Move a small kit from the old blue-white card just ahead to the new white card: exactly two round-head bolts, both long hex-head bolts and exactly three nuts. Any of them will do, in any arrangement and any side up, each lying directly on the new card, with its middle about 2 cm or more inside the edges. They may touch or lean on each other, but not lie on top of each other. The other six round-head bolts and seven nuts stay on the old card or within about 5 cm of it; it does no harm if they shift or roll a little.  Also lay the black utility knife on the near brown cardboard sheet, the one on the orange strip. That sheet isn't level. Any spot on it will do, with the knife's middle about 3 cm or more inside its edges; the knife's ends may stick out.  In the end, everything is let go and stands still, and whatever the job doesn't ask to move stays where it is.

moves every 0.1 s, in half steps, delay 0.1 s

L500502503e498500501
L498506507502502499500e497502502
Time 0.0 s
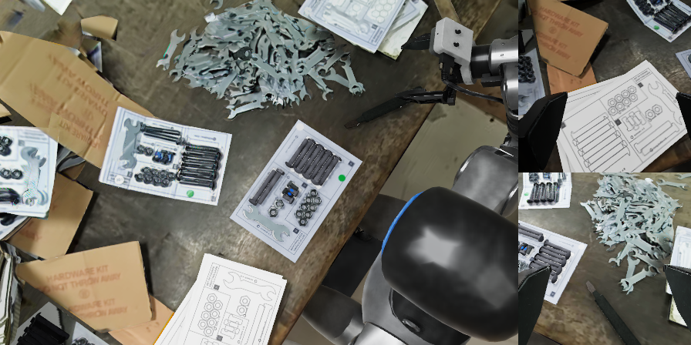C579 R554690329419557513520506598082e604688295 L477694216454559567581496559082e529693184

L497512515502506496500e492506506
L495516527503512495500e487508510
L494524535503514495500e484512512
L495530545502518493500e481514515
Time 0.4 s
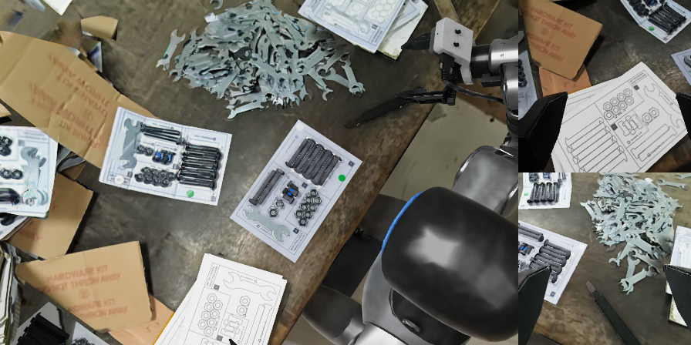C579 R554690329419557513520506598082e604688295 L477697221460558571584493554082e527694186

L496534554503522490500e476516519
L498538562503526490500e473516521
L502542570501530492500e473516524
L508544578499532493500e471516528
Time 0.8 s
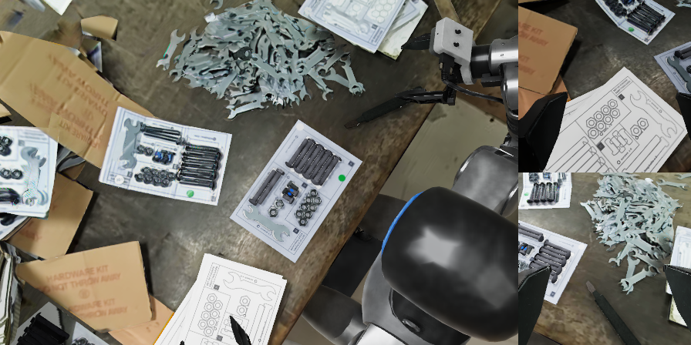C579 R554690329419557513520506598082e604688295 L476703231474558577590487541082e523697190

L513544584497536492500e468516530
L519544589495540494500e466514534
L526546591495542497500e466512534
L535546592492544499500e468512538
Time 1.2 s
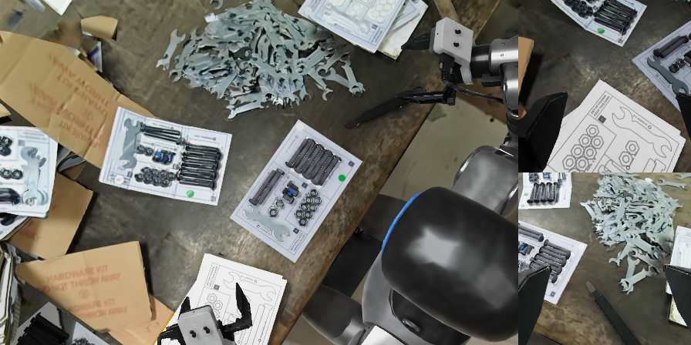C579 R554690329419557513520506598082e604688295 L478710246493560580597484521082e517699195

L542544592491546502500e467510539
L545540589489548506500e465506540
L551540584488548507500e468504540
L555538576487548510500e470502539
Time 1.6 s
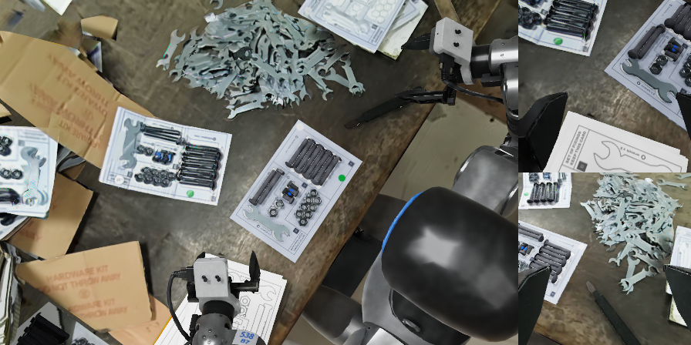C579 R554690329419557513520506598082e604688295 L486717262514564575599486494082e511701202

L556538568487548513500e471500538
L556536558488548514500e474498535
L554534552488546514500e476498537
L552532543488542517500e479496535
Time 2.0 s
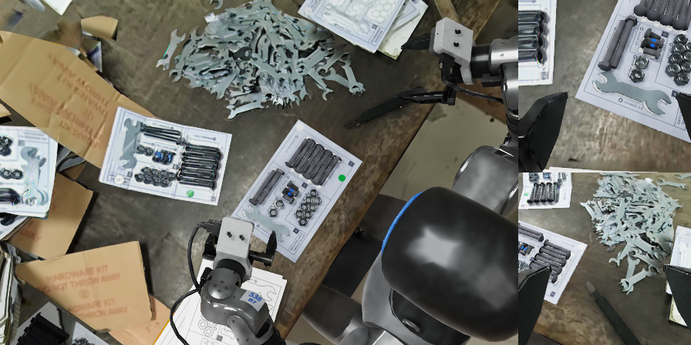C579 R554690329419557513520506598082e604688295 L495724272529571564594490468082e507701208

L546530535488538517500e481496530
L539526527490534516500e483494526
L532522521494530515500e485494522
L526516517496526514500e488496517
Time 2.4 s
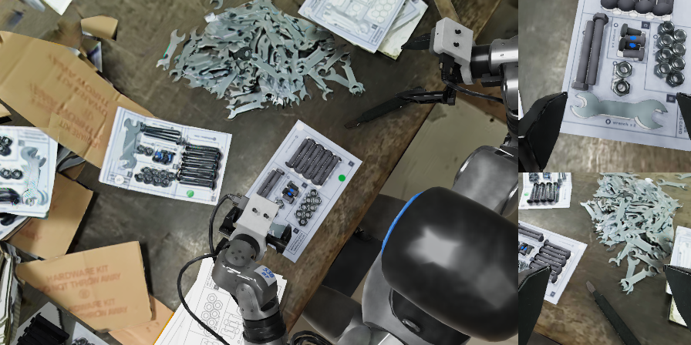C579 R554690329419557513520506598082e604688295 L502730276534579552587495450082e504700212

L518508514499520511500e491496515
L507502512499512508500e493496513
L503496510502506506500e496498508
L499492508504504505500
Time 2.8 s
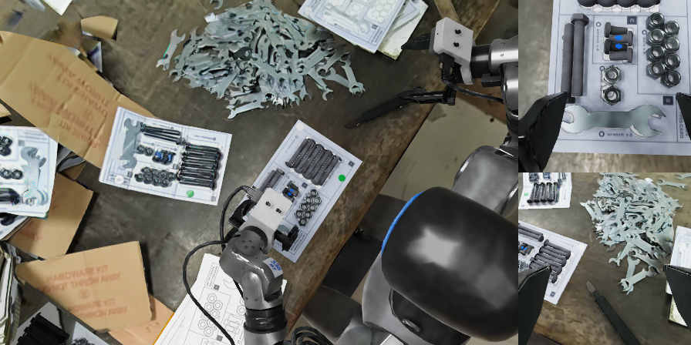C579 R554690329419557513520506598082e604688295 L505732277535581546582496444082e503699214

L497490510
L497490510
L497490510
L499490508
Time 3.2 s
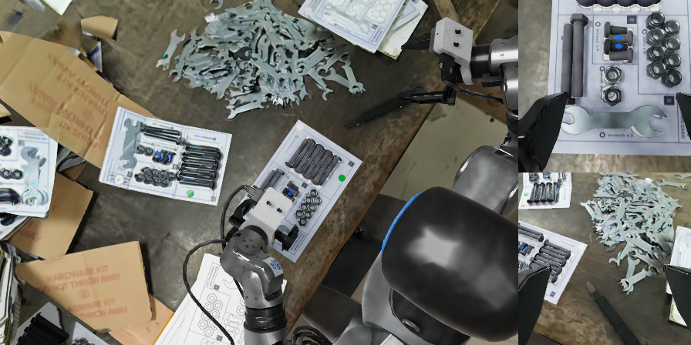C579 R554690329419557513520506598082e604688295 L505732277535581546582497443082e503699214

L499490508
L497490510
L497490510
L497488510
L497488510
L497488510
L497490510
L497490510
L499492506
L499492506
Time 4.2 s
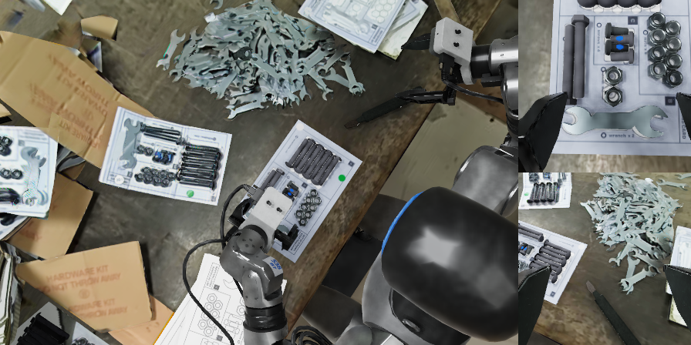C579 R554690329419557513520506598082e604688295 L505732277535581547582497443082e503699214

L499492506
L499492506
L499492506
L499494506
L497494505
L497494505
L498494504
L498496504
L498496504
L498496504
L497502505501500502460
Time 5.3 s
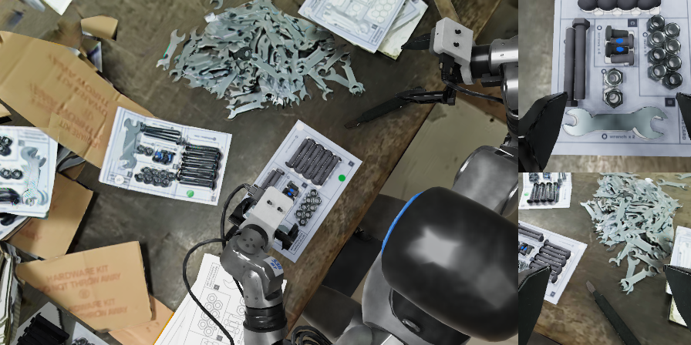C579 R554690329419557513520506598082e604688295 L505732277535581547582498443082e503699214

L495510504501500502460
L495516504500498500460
L497520502500500500479
L498526501500500500491
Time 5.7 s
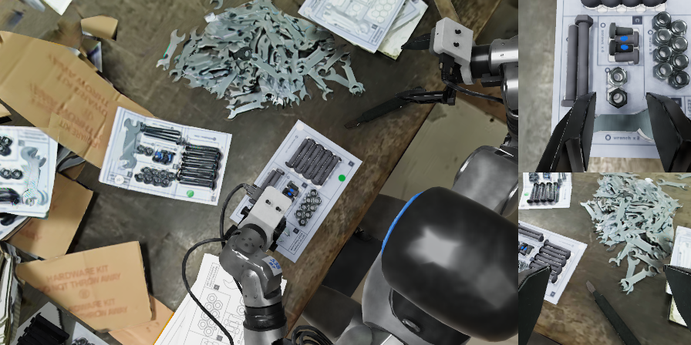C579 R554690329419557513520506598082e604688295 L504734278534581547582499443030e503700214

L500530500
L500528500
L501526502
L501520502
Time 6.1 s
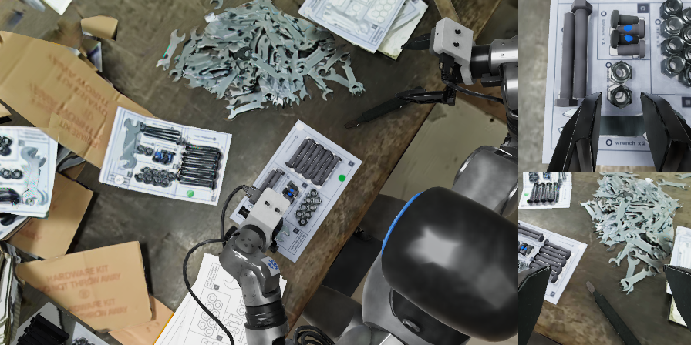C579 R554690329419557513520506598082e604688295 L504738278534581548582499443029e504701214

L503514500
L502510499
L503506500
L503504500502500499472
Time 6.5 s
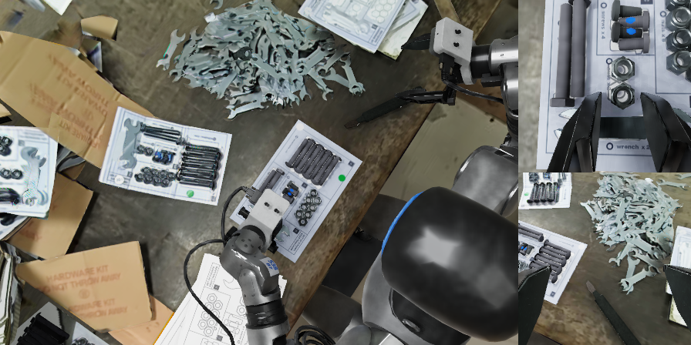C579 R554690329419557513520506598082e604688295 L504740278534581548582499443023e505701214

L503504500499500498472
L502504499499500498484
L502504499499500498485
L502504499499500498485
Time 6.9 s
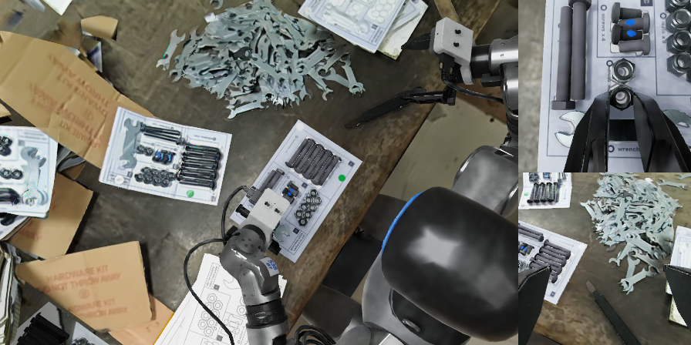C579 R554690329419557513520506598082e604688295 L504740278534581548582500442016e505701214

L502482499
L500462497
L481440466
L459428435
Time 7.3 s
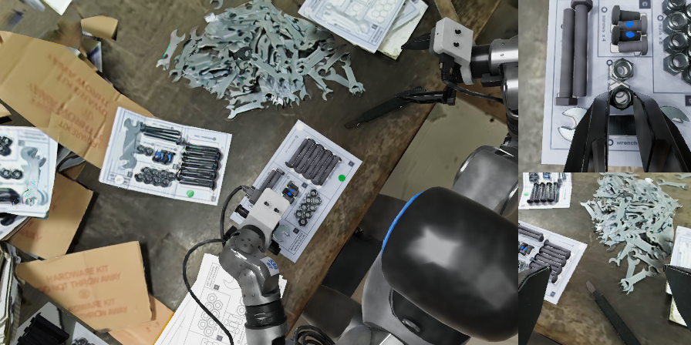C579 R554690329419557513520506598082e604688295 L502736276534582547582499443016e503699212

L448422414
L450418414
L468442449507500499490
L485466481507500499490
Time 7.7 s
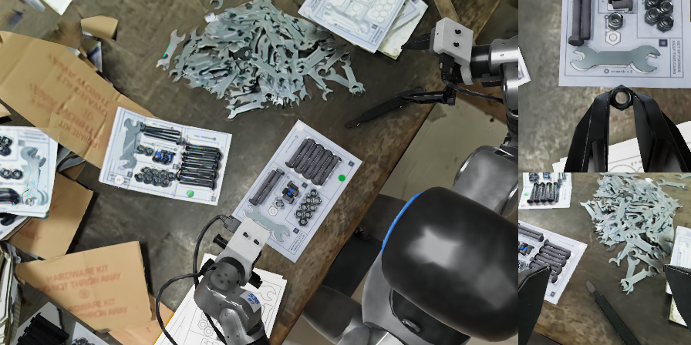C579 R554690329419557513520506598082e604688295 L493725261533582547583499444016e501693203

L500486503
L500494500
hold
hold
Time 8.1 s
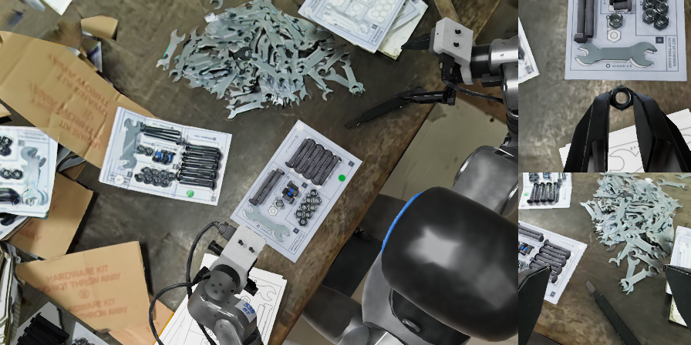C579 R554690329419557513520506598082e604688295 L493723261533581548583500444017e501692200

L498500494e499496496
L492510483497502500490e499490488
L484522467496504498490e498480478
L474530454496504498490e499472470
L471530444e500464467
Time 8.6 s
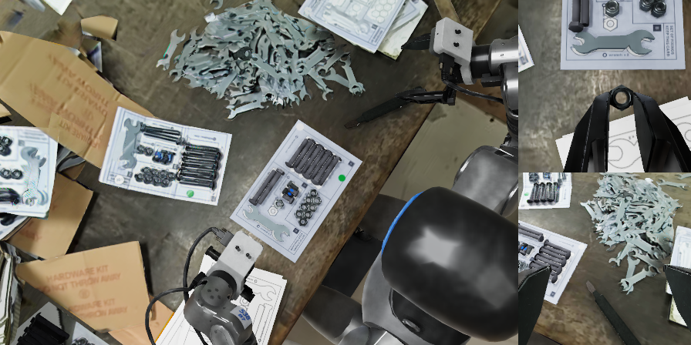C579 R554690329419557513520506598082e604688295 L491726256535582545581497442016e501689197

L467522445503500498490e500462467
L465512446506496498490e501462472
L468504456507496499490e501468479
L475500471506496501490e499478486
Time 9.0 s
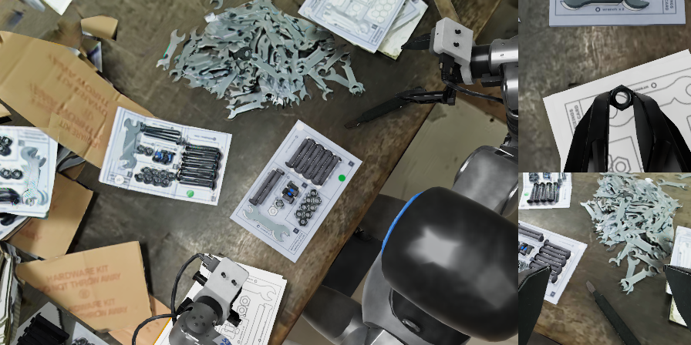C579 R554690329419557513520506598082e604688295 L485730246535581547582498442017e501683192

L486498488e499488493
L495498497
L496498498
L496498498
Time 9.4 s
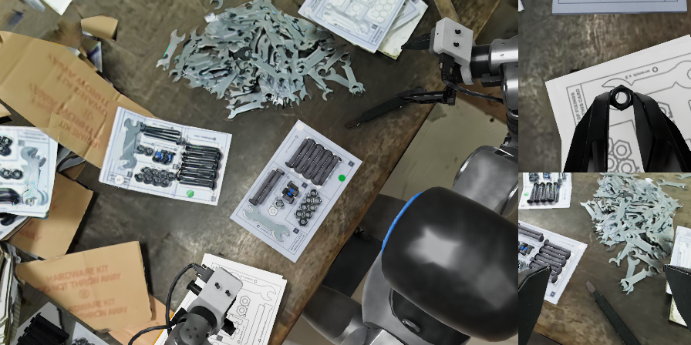C579 R554690329419557513520506598082e604688295 L484730245535581548582499443017e501681191

L496498498
L496498498
L496498498
L496498498
L496498498
L496498498
L498500497
hold
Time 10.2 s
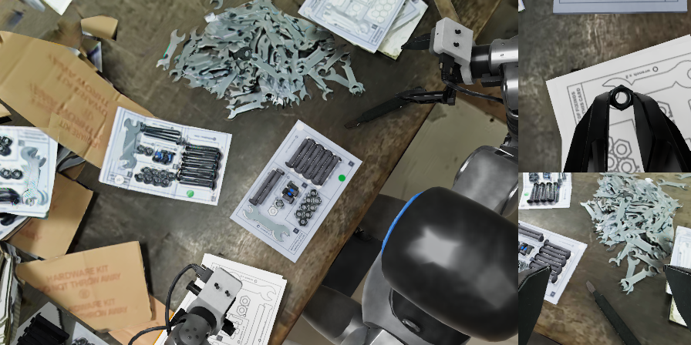C579 R554690329419557513520506598082e604688295 L484730245535581548582499443017e501681191

hold
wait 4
L507502492
L515506483
L514504486
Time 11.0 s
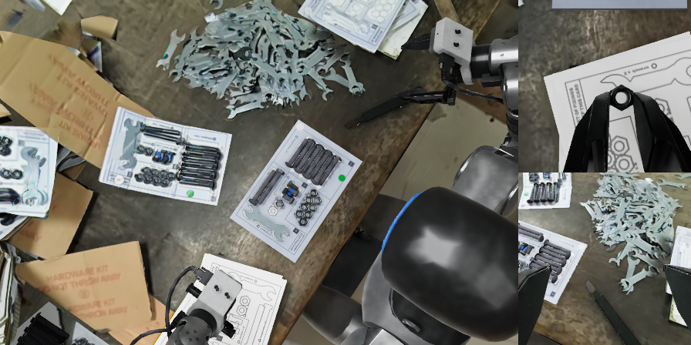C579 R554690329419557513520506598082e604688295 L485731243534581547583498444017e501681191

L501508504
L490514516
L488526514
L493532508
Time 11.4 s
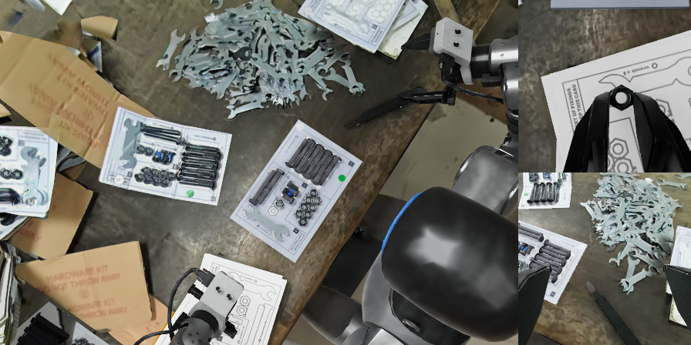C579 R554690329419557513520506598082e604688295 L484733245533580550583500444017e502683191

L497528502
L498522501
L500514500
L501510502
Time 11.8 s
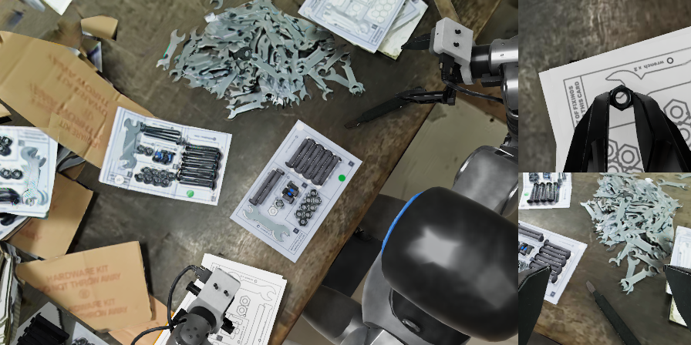C579 R554690329419557513520506598082e604688295 L483736245533581549583499444017e501685193

L501506502500502500514
L502504503500502500509
L504504502500502500507
L504504502
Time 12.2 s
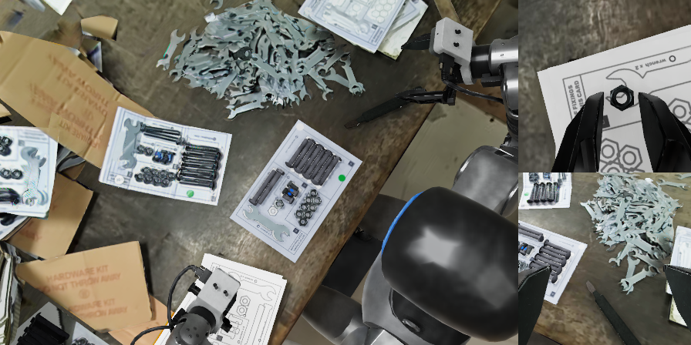C579 R554690329419557513520506598082e604688295 L483736245533580549583500444025e501685193

L504504502
L506504501
L506484501
L506462501
L534440530500514500518
L563430557502526499518
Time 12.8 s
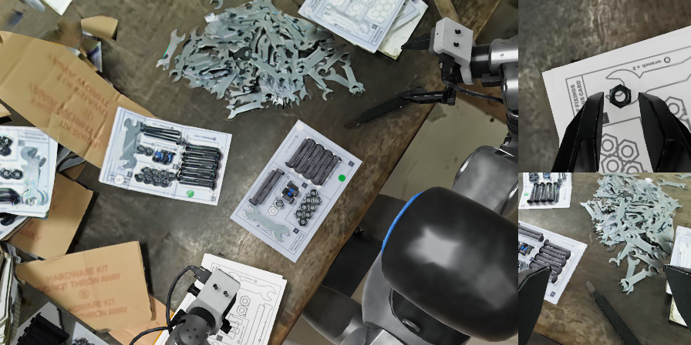C579 R554690329419557513520506598082e604688295 L485729247534581548581500441037e500683194

L585426576500536497511
L591430573498538497500
L563458545498524497500
L537488514495512497500
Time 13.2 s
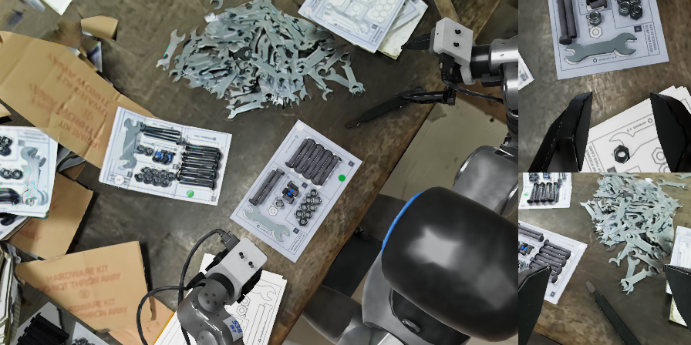C579 R554690329419557513520506598082e604688295 L496718259542580542569502427043e497681196

L513502497
L507502499
L504500502
hold
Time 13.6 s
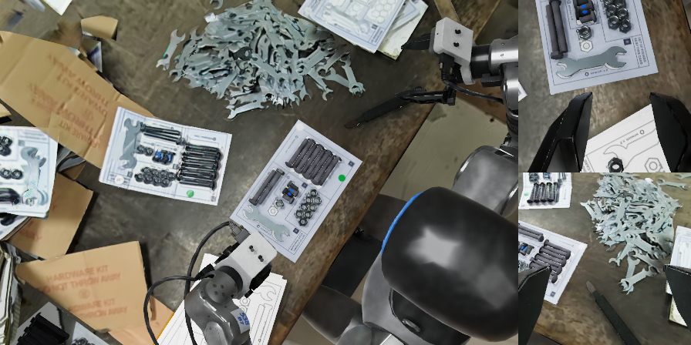C579 R554690329419557513520506598082e604688295 L498719258544581540568499427043e496681198

hold
hold
hold
hold
hold
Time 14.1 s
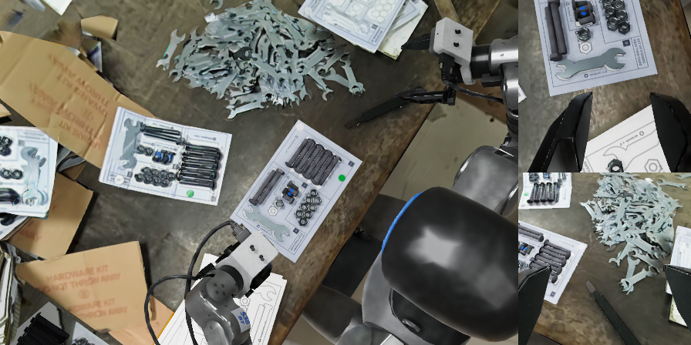C579 R554690329419557513520506598082e604688295 L498719258544581539568499426043e496682199

hold
L506506508502502499500e499508506
L524522530502508496500e495524527
L549542556502518493500e492540555
L573558570499530496500e491546579
L586564567496538501500e494542589
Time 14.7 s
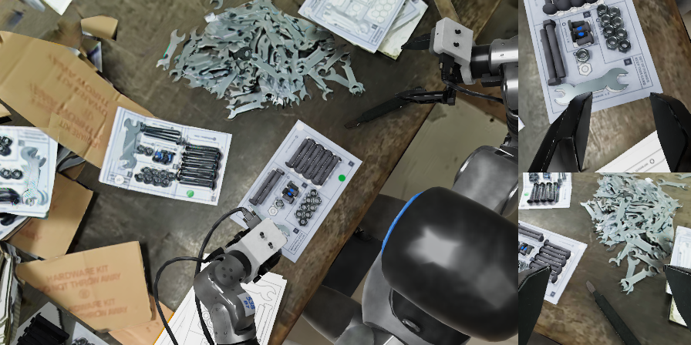C579 R554690329419557513520506598082e604688295 L508724269552578535556499417043e495688208

L583558554495538507500e497532584
L559542533493528508500e501518560
L529526511494514505500e501508530
L508512501497504502500
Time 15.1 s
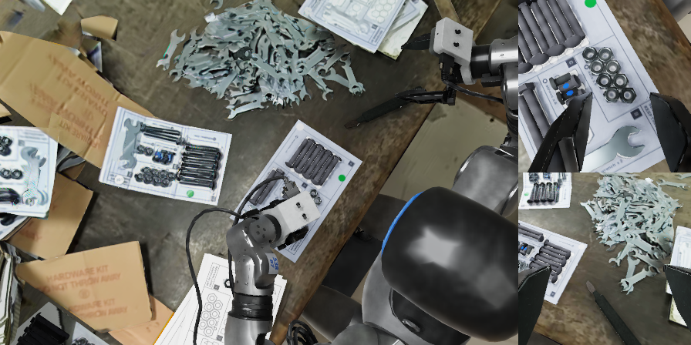C579 R554690329419557513520506598082e604688295 L517730275554580525543499410043e494691217

L502504499
hold
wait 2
L503512500500504500500
L503524500
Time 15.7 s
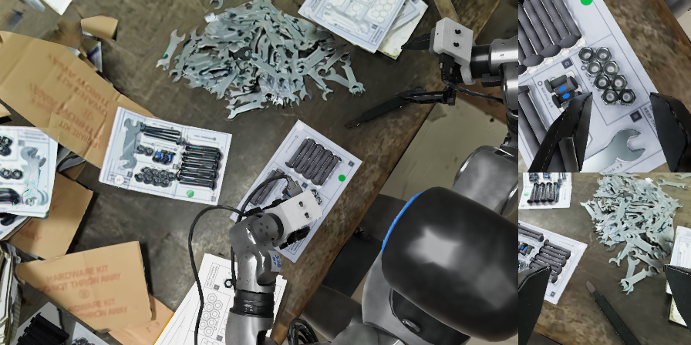C579 R554690329419557513520506598082e604688295 L517731275554581524543499410043e494692218

L501528502
L503530500
L503532500
L503530500
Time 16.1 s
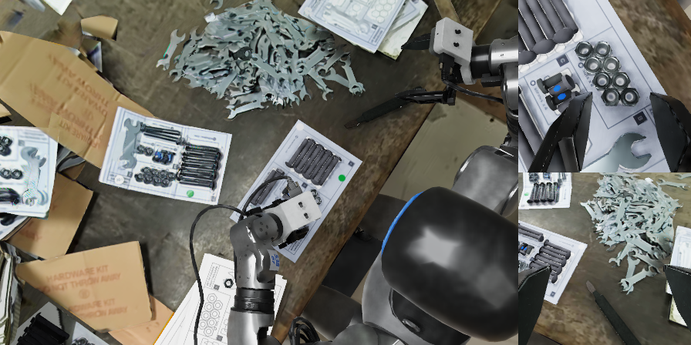C579 R554690329419557513520506598082e604688295 L517737275554581524542499409043e495693218

L503526500
L502520499
L503516498
L504510499
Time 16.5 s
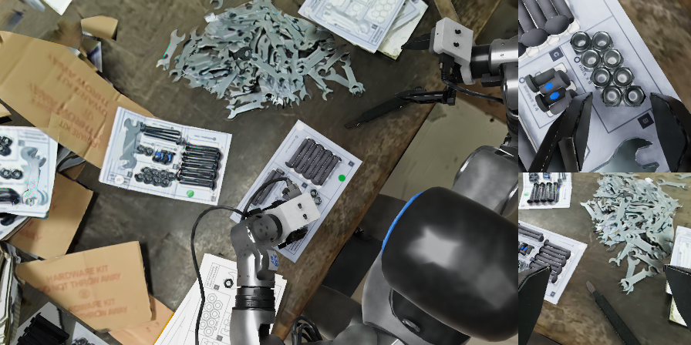C579 R554690329419557513520506598082e604688295 L517740275554581524542499409043e496694219

L504508499
L504504499500502500460
L504504499500502500460
L504504499499502498470
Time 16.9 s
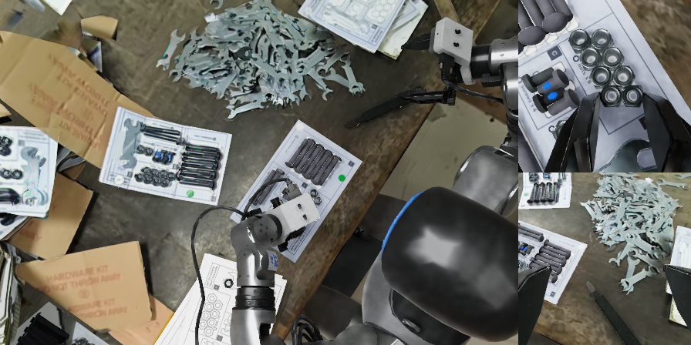C579 R554690329419557513520506598082e604688295 L517740275554581524542500409031e496694219

L504504499499502498471
L503504498499500498471
L503484498
L503464498
